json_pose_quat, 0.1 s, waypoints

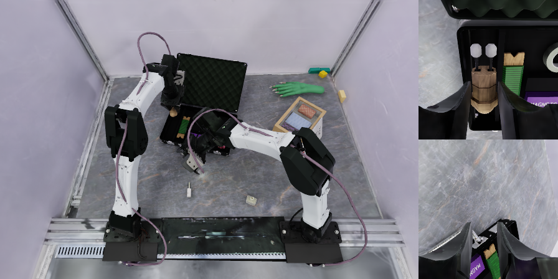R 251 139 110, -28 78 -56, 41 62 66, 28. L 485 189 82, 31 -7 -95, -24 -97 -1, 30. Camera -112 15 859, 49 3 -87, 1 -100 -3
{"right": {"position": [0.251, 0.139, 0.110], "rotation": [0.221, -0.133, -0.874, -0.412], "gripper": 0.028}, "left": {"position": [0.485, 0.189, 0.082], "rotation": [0.016, 0.980, -0.118, 0.162], "gripper": 0.030}}

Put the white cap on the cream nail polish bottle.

{"right": {"position": [0.211, 0.129, 0.090], "rotation": [0.093, -0.089, -0.955, -0.266], "gripper": 0.038}, "left": {"position": [0.487, 0.191, 0.046], "rotation": [0.019, 0.980, -0.118, 0.162], "gripper": 0.000}}
